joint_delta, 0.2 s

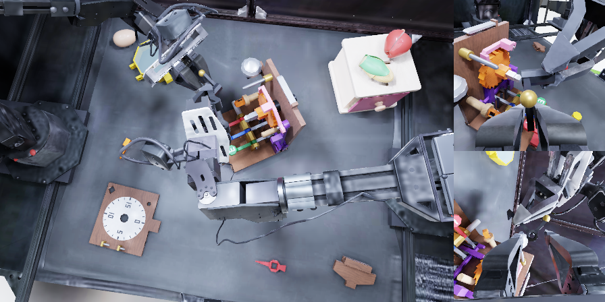R joints 12 29 -13 -69 84 8, 91 50 212, 90 20 -38, 34 21 92, 29. L joints 44 8 29 -77 67 112, 117 59 174, -54 -75 -38, -83 53 14, 5. Camera -128 -18 718, 23 4 -97, 13 -99 -1

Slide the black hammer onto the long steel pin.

R502501499502499498501 L500500500500500500495
